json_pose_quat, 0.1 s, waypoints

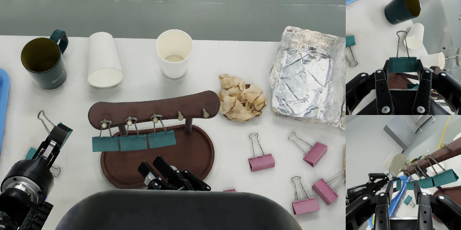R 302 28 212, 74 67 -8, 43 -55 -71, 40. L 366 211 155, 77 -13 -62, 49 -50 72, 50. Camera 48 -13 1149, 35 1 -94, 2 -100 0
{"right": {"position": [0.302, 0.028, 0.212], "rotation": [0.472, -0.734, 0.021, -0.488], "gripper": 0.040}, "left": {"position": [0.366, 0.211, 0.155], "rotation": [0.268, 0.794, 0.423, 0.344], "gripper": 0.050}}

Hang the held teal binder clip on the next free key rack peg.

{"right": {"position": [0.299, 0.042, 0.227], "rotation": [0.472, -0.734, 0.017, -0.489]}, "left": {"position": [0.344, 0.200, 0.174], "rotation": [0.273, 0.791, 0.425, 0.345], "gripper": 0.008}}
